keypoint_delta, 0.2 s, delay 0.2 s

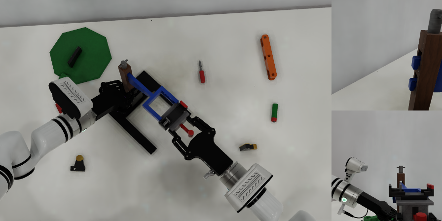R 35 885 234, -71 0 71, 71 -2 71, 40. L -90 959 352, 61 49 62, 72 0 -70, 20. Camera 1038, 0 96 29, 100 0 0

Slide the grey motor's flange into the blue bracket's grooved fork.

R484501515528501527471502471 L500500500486500514514500486
